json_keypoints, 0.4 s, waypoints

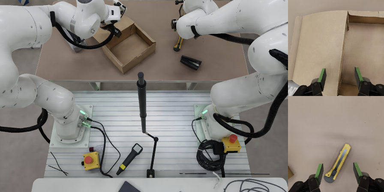R 452 -214 95, 29 4 -96, 20 -98 2, 65. L 400 163 122, 31 -13 -94, -63 -77 -9, 67. Camera -297 -8 945, 37 1 -93, 0 -100 -1
{"right": {"points": [416.7, -219.2, 209.4, 443.1, -172.4, 94.1, 460.1, -255.2, 95.4]}, "left": {"points": [363.0, 178.7, 234.9, 372.8, 129.1, 117.8, 427.1, 196.1, 126.0]}}

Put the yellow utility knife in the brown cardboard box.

{"right": {"points": [423.3, -217.7, 191.5, 442.3, -180.8, 73.1, 434.7, -253.9, 71.9]}, "left": {"points": [327.9, 131.6, 238.2, 326.2, 92.0, 118.7, 377.5, 148.1, 123.7]}}
